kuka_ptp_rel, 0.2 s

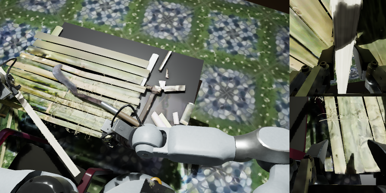R joints 8 83 -76 108 82 -37 23, 235 275 51, 4 64 -77, 100 -6 0, 61. L joints 151 -11 -92 -75 45 -29 35, 261 820 12, 18 38 -91, -91 42 0, 28. Camera 109 46 914, 36 15 -92, 39 -92 0

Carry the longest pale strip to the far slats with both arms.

R: GRIP(60.0)
L: PTP_REL {A1 -0.05, A2 0.16, A3 0.02, A4 -0.32, A5 -1.18, A6 0.95, A7 1.32}
L: GRIP(0.0)
